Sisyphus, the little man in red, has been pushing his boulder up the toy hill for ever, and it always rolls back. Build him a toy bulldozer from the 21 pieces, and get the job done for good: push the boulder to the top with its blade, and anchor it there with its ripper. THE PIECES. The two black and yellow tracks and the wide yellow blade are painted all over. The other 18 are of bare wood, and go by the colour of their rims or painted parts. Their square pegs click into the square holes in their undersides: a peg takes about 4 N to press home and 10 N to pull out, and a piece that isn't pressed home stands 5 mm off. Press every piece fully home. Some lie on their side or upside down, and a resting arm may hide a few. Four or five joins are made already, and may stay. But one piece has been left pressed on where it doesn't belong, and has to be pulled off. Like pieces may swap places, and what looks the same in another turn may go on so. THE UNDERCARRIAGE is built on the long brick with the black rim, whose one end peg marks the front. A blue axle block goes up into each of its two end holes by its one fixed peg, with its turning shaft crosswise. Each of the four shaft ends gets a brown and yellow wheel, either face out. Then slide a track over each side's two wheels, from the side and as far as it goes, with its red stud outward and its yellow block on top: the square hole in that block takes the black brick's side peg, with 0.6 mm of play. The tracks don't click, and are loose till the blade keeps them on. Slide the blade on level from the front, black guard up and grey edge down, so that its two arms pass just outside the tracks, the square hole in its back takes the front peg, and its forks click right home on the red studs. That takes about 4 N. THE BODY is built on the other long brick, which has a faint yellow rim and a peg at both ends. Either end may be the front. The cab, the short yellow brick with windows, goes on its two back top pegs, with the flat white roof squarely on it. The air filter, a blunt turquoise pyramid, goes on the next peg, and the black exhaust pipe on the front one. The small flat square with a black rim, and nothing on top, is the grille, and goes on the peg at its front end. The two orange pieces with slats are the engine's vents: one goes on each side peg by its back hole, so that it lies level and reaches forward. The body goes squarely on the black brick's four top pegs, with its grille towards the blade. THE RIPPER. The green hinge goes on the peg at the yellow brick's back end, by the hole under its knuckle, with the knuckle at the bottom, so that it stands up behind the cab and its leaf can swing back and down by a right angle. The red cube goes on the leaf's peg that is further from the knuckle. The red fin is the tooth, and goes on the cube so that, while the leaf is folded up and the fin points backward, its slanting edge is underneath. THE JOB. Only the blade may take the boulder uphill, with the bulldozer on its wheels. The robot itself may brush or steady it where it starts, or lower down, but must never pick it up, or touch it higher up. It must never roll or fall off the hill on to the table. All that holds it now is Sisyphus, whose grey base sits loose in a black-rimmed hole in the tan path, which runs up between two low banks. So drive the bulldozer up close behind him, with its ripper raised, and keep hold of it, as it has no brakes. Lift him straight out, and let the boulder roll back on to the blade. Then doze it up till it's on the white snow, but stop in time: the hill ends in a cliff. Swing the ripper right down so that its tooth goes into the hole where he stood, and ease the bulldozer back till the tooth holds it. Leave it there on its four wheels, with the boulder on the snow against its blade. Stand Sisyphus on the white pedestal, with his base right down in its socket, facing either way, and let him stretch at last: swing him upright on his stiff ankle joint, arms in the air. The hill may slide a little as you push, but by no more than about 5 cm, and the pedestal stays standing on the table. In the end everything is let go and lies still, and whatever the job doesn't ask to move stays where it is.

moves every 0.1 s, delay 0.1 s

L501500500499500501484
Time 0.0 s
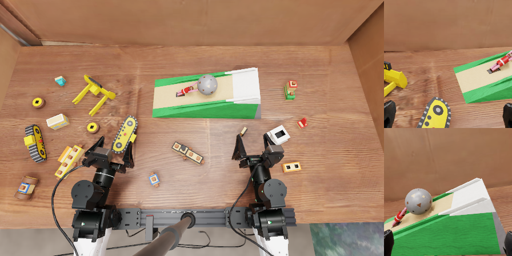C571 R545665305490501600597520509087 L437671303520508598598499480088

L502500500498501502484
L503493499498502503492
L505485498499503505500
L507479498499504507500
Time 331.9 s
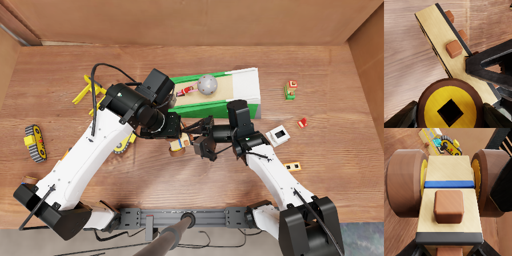C571 R490668305405530507482427566031 L484659302534594499594467493051

R504502506499504499490 L502508496497500501490
R504502506499504499490 L502507499498500501490
R504503505499504499490 L501505499499499501490
R504502505499503499490 L501504502500499500490
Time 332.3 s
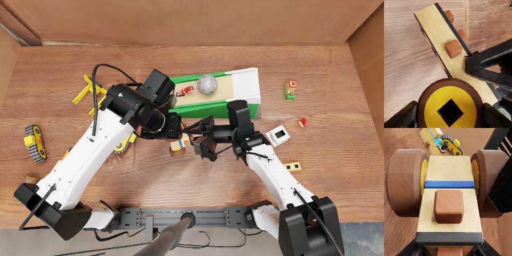C571 R491668305405531507482427566031 L484659302534594499594466492051

R503502505499503499490 L501503504501499500490
R503502504 L501502506502499500490
R502502504 L500501506
R502502503 L500501505
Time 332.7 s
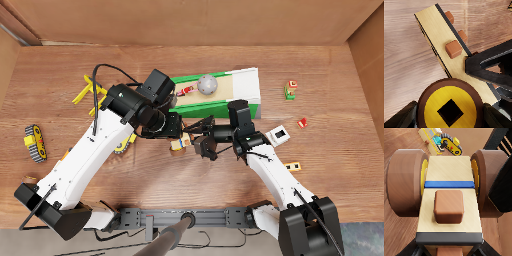C571 R491668305405531508482427566031 L484659303535594500594465492051

R502502503 L500501504
R502502503 L500501504
R502502503 L500501504
R502502503 L499501504
R502502503 L499501504
R502502503 L500501504
R501502503 L499501504
R501502502 L499501504
R501502502 L499501504
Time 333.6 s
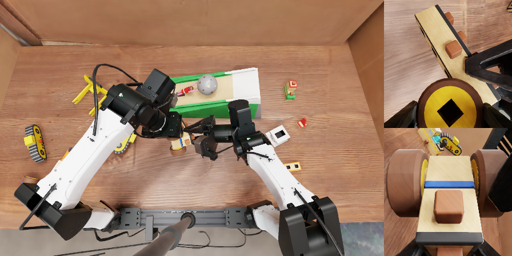C571 R491668306405531509483428567031 L485659303535594500593465492051

R501502502 L499501504
R501502502 L499501504
R501502502 L499501503
L499501503
L500500502
hold
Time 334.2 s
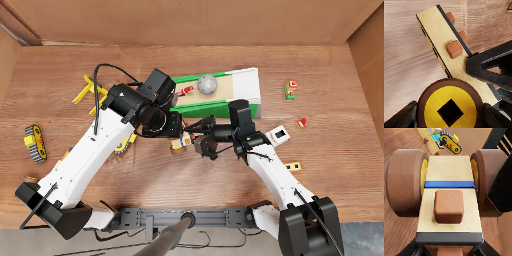C571 R492669306406531510483428567031 L485660304535594500593465492051

hold
L499500502501499500514
L499500502501499500514
L499500501500499501512
R499504496 L499498500
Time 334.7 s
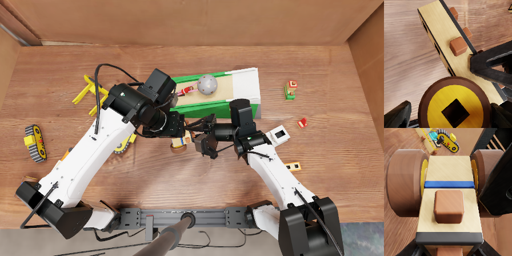C571 R492668307405531511484427566031 L485660304534594500594466492063

R498503496 L499498501
R499503496 L499498502
R499503496 L499497502
R498503496 L500497502
R498503496 L500497502
R499503496 L500497502
R499503496 L500497502
R498503496 L500497502
R498503496 L500497502
R498503496 L500497502
R498503496 L500497501
R499503496 L500497501
R499503497 L500497501
R499503497 L500497501
R500503497 L500497501
R500503497 L500497501
R500503497 L500497501
R499503497 L500497501
R499503497 L500497501
R500503497 L500497501
R500503497 L500497501
R500503497 L500498501
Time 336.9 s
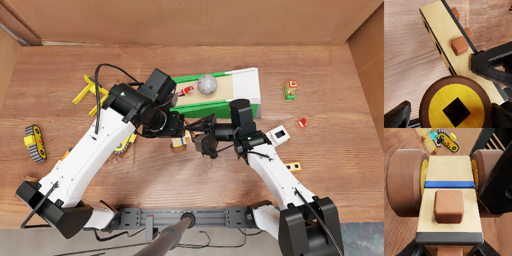C571 R492668307406531511484427567031 L484660304534594500594466493063

R499503497 L500498500
R499503497 L501498500
R500503497
R500503497 L501498500
R500503497
R500503497
R499503497
R500503498 L500495501501500499500
R500503498 L500492501
R500503498 L498488501
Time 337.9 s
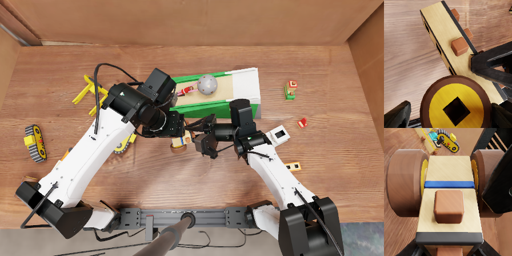C571 R492668307406531511484427567031 L484659304534594501594466493064

R500503498 L497487501
R500503498 L496486502
R500503498 L494487502
R500503498 L491487505500499500500
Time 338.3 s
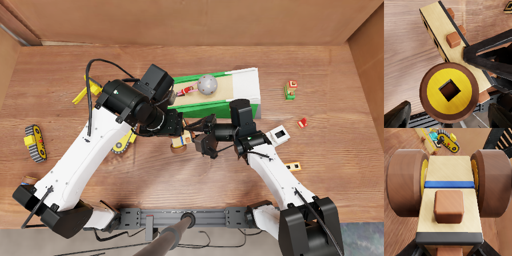C571 R492668307406531511484427567031 L484654303534594501594466493064

R500502498 L488487506
R497498501 L480494513500495500500
R494493504501500499490 L473501519500491500500
R491494508500501496490 L466507522499488500500
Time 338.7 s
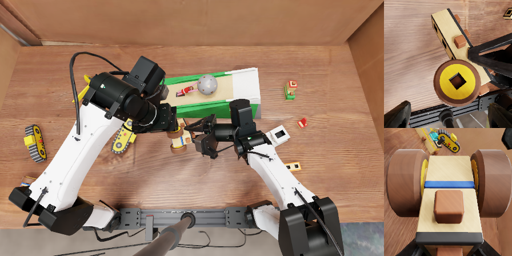C571 R492668307406531510484428568031 L479649306534594504594466498064

R489494512499502494490 L463509521499487500500
R490498514499503494490 L469510516499489500500
R490504515496505492490 L468512512499489500500
R489509515493506489490 L465512511500488500500
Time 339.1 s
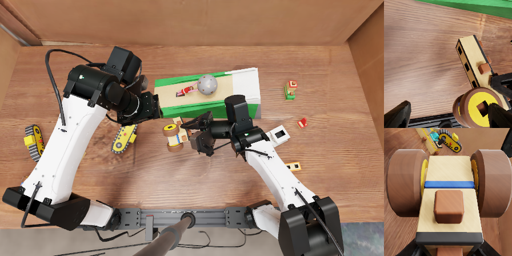C571 R489666308407535509481430569031 L468651314533594509593466512064

R490508514494506490490 L467509508500489500500
R490509515495506488490 L466507506501488500500
R489512514493507486490 L463507505502487499500
R490511514495506487490 L466507503501488499500
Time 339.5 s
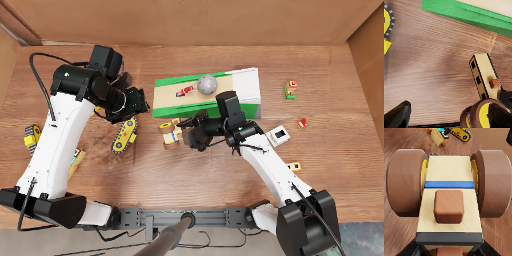C571 R486668310411546509476439575031 L457654319531594513591466525064

R490512513495507485490 L466508502500488500500
R490514512494507482490 L466509502500488500500
R489515510494507480490 L467509501500488500500
R491516511495508479490 L471508499500489500500
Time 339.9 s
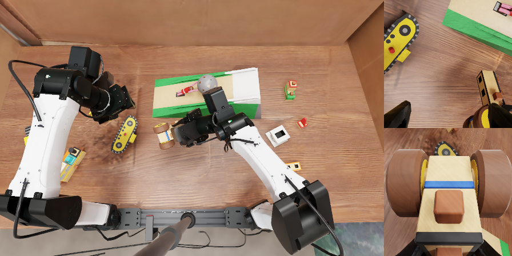C571 R483672310420560506469450581031 L446656322529594518586466538064

R494516510496508478490 L479506497501492500500
R495516509497508477490 L484505496500494499500
R497518508499507476490 L490508496499496499500
R498521507500506476490 L494511497497498499500
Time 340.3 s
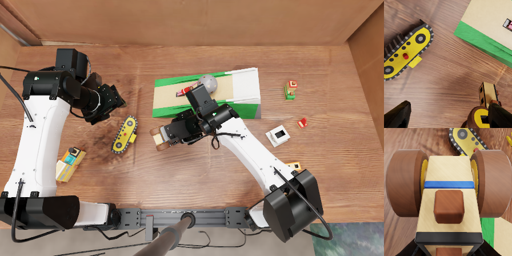C571 R480676309436577503462465586031 L439657323527594521583466545064

R501523506501506475490 L497510496
R502524506502505475490 L498509496
R504521505504504475490 L498509496
R505519506505504475490 L498509496
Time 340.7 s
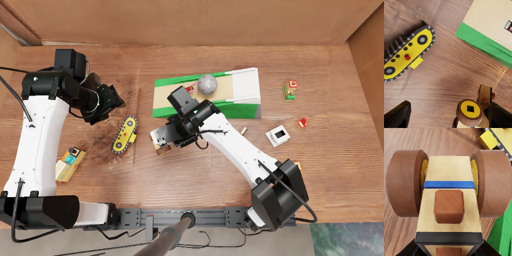C571 R480682307457590500457479588031 L439658323527594521582466546064

R506517506506503475490 L498509496
R506516506507502475490 L498509496
R507514506508501475490 L498507497
R507512506510500475490 L498503499
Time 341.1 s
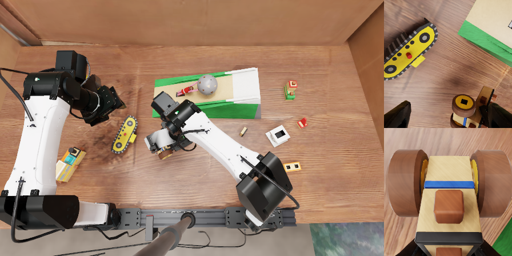C571 R481686305480598501452489587031 L438659322527594519582467547064

R508513507511499475490
R508513508512499475490
R508519510510500481490
R506522511509500487490
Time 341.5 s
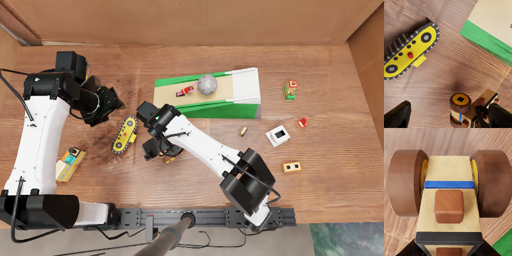C571 R482690302503600505448497585031 L438660322527594519582467547064

R507522511507501491490
R507522507505500492490
R510524502502500492490
R510523500501500492490
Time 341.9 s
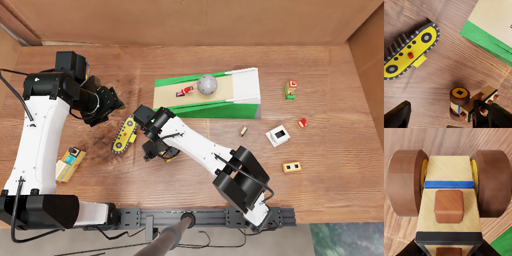C571 R482693304507599509448496585031 L438660322527594519582467547064

R510522500501500492490
R510521500501500493490
R510521500501500493490
R510521499501500493490
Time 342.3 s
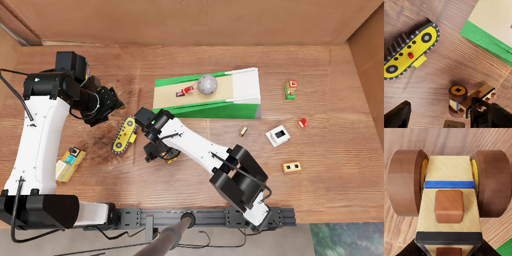C571 R483697304508599508448497585031 L438660322527594519582467547064

R509518500501500493490
R509515500501500493490
R508513501502500493490
R508512501502500494490
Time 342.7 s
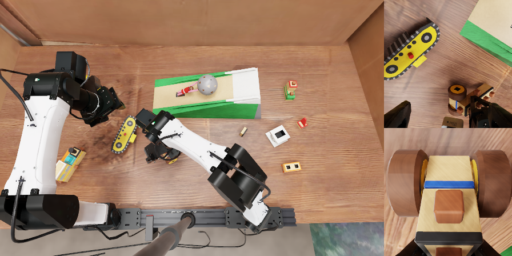C571 R483698303509599508448498585031 L438660322527594519582467547064

R508512501502500494490
R508512501502499494490
R508512501502499494490
R508511501502499494490
R508511501502499494490
R508511501502499494490
R508511501502499494490
R508511501502499494490
R507511502502499494490
R506509502501500495490
R504506502501500496490
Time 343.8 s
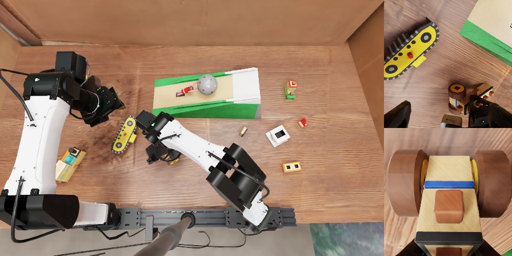C571 R485700303512599508447499585031 L438660322527594519582467547064

R503504501
R503503501
R503503501
R502503501
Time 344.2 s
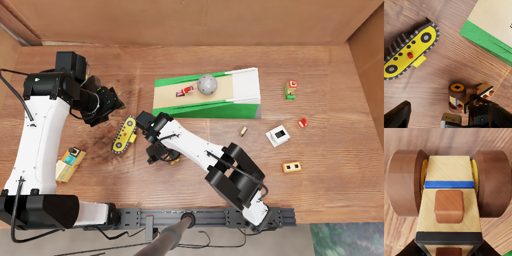C571 R485701303513599509447500585031 L438660322527594519582467547064

R502503501
R502503501
R502503501
R502503501
R502502501
R501502500
R501502500
R501502500
R502502500
R502502500
R502502500
R502502500
R502502500
R502502500
R501502500500500499521 L495501499501501501508
R501501500500500500521 L489501499501503501508
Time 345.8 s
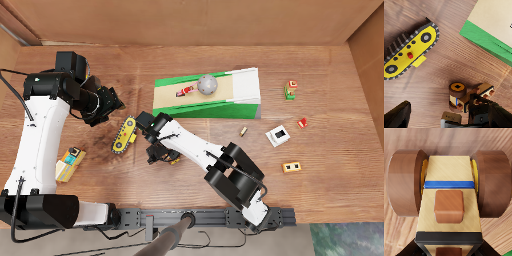C571 R485701304514599509447500585032 L438660322527594519582467547065

R498494502501500501518 L479502497502507501505
R495487503502500503500 L473502495503510500500
R493481504503500504500 L467503491503514500500
R490475505503500505500 L465504488503517500500
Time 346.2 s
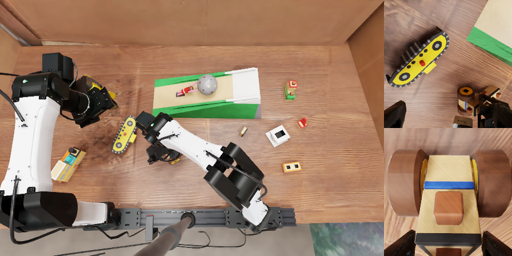C571 R485701304514599509447500585051 L429661322527594520583466544072

R490475505503500505500 L475503491503515500500
R489473504504500505500 L476504490504517499500
R491472502503500505500 L473506487505518498500
R490471502503500505500 L472506487505516498500
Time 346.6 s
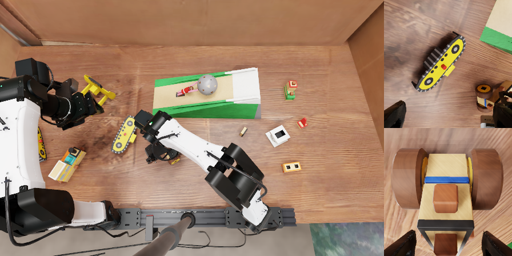C571 R485698304515598509447500585051 L418661319529593521588465532072

R490469503504500506500 L472506485506518499500
R490468503504500506500 L472506484507519498500
R491469502504500506500 L474507485507517498500
R491469503504500506500 L474511485509518498500
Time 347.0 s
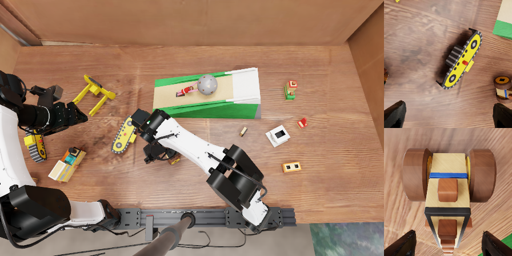C571 R484694303515598509447500585051 L406661314532592524591463519072

R492470502503500506500 L475516483509518498500
R492472503503500506500 L478517484508517498500
R492473502503500506500 L479519483510517498500
R492474502504500506500 L479522482512517499500
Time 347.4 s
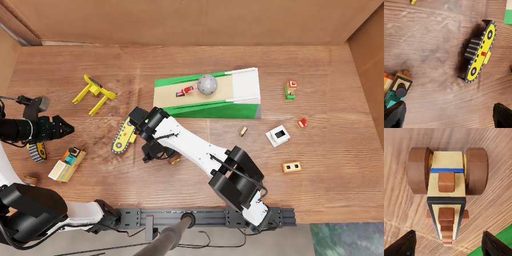C571 R483691303515598509447500585051 L396665307535589528593463504072

R492476502503500506500 L481520484511515499500
R495484500502501504500 L482519483513515500500
R499491498500501502500 L481520481515515501500
R500494498 L485518485513513500500
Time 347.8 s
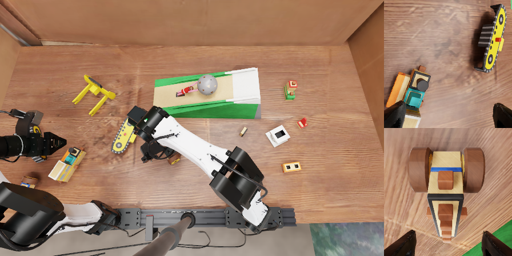C571 R483689303515598510447500585051 L388671299538586534593464490072

R499493498 L486517483514513502500
R499493498 L485518481516513503500
R499493498 L489515485513511502500
R499493499 L490515484515511504500
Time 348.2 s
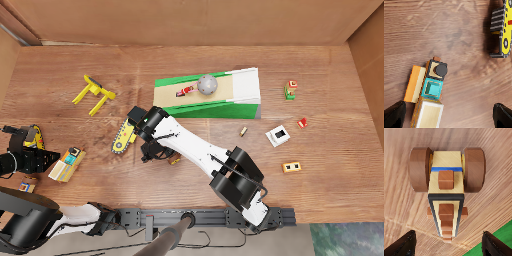C571 R483689303515598510447500585051 L382676291538583541592469478072

R499493499 L490517481517511505500
R499493498 L490519475518511507500
R499493498 L491516477518511508500
R499493499 L495511486515510507500
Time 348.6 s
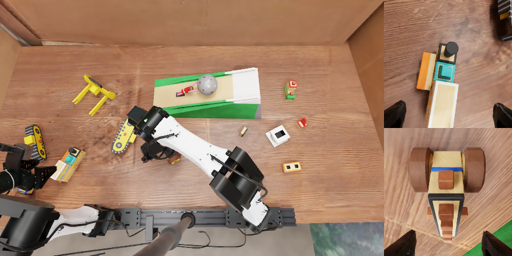C571 R483689303515598510447500585051 L378681283535579551592479468072

R499493499 L496510490514509507500
R499493498 L498510492512507506500
R499493499 L498509492511506504500
R499493499 L501509498509505503500
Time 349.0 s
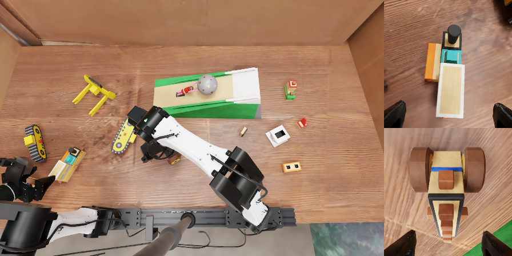C571 R483689303515598510447500585051 L375684277531575558591493460072

R499493498 L502510503507504502500
R499493499 L504511505506503500500
R499493499 L503509505505501499500
R499493499 L503507507504500499500
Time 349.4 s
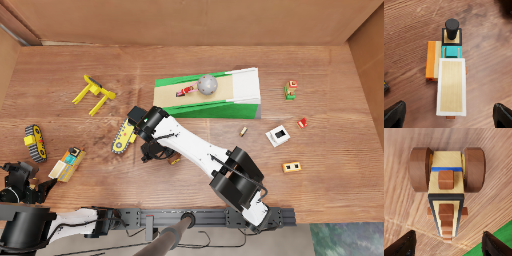C571 R483689303515598510448500585051 L375687277530574560590500456072

R499493498 L504506508504500498500
R499493499 L504504507503500497500
R499493499 L504503506502500496500
R499493499 L503502505502500496500
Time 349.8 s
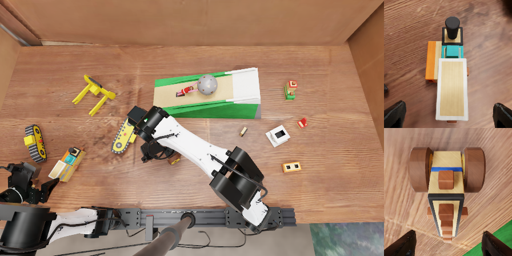C571 R483689303515598510448500585051 L376689277529573562590502456072

R499493499 L503502505502500496500
R499493499 L503502505502500496500
R499493499 L503502505502500496500
R499494499 L503502505502500496500
R498494500 L503502504501500497500
R499497499 L502501503
